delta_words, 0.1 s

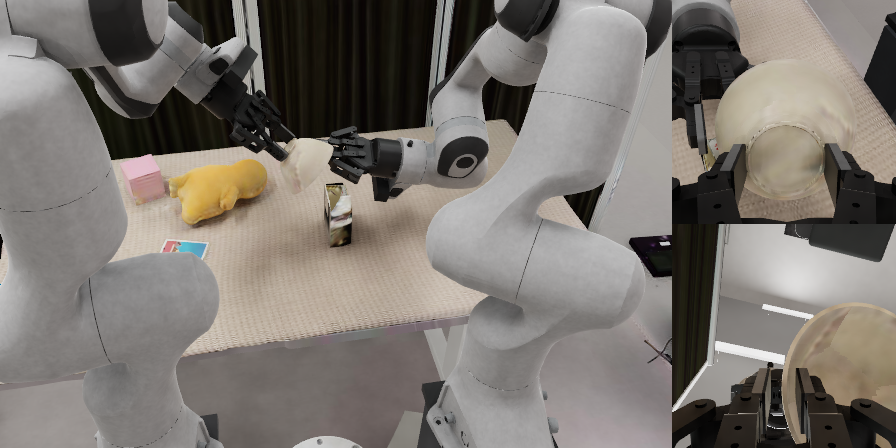R -32 665 957, -97 -22 -10, 5 21 -98, 16. L -95 620 912, 72 68 -13, -18 0 -98, 45. Camera 870, 0 66 75, 100 0 0

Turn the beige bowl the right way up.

R away 1 tipaway 0 close 16 L away 1 close 10
